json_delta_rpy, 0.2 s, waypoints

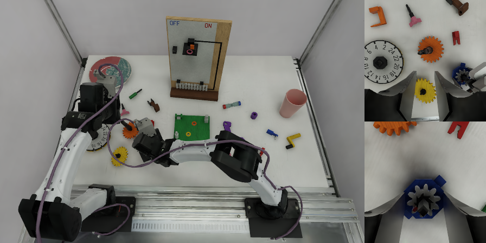R 234 164 21, 60 36 -71, 51 -86 0, 58. L 287 283 202, 70 -6 -71, -9 -100 0, 29. Camera -169 18 962, 49 2 -87, 1 -100 -1

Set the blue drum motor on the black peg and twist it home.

{"right": {"position": {"x": 2.4, "y": -5.9, "z": 24.5}, "rotation": {"roll": -0.7, "pitch": 0.3, "yaw": 1.4}, "grip": 0.19}, "left": {"position": {"x": 0.2, "y": -0.1, "z": 0.1}, "rotation": {"roll": -0.1, "pitch": 0.0, "yaw": 0.0}, "grip": 0.33}}
